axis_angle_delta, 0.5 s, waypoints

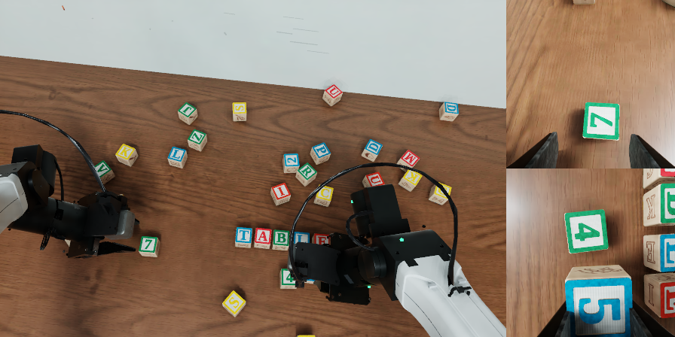R 314 -106 71, 8 37 -93, 99 3 10, 29. L 344 231 69, 11 -69 -71, -99 -8 -7, 48. Camera 134 9 777, 46 3 -89, 11 -99 3

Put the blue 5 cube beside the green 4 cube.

right position: 0.1 0.1 -2.5; rotation: -0.29 0.96 0.00 3.2; gripper: 1.8
left position: -0.2 -1.0 -2.6; rotation: -0.15 0.82 -0.55 3.4; gripper: 4.9
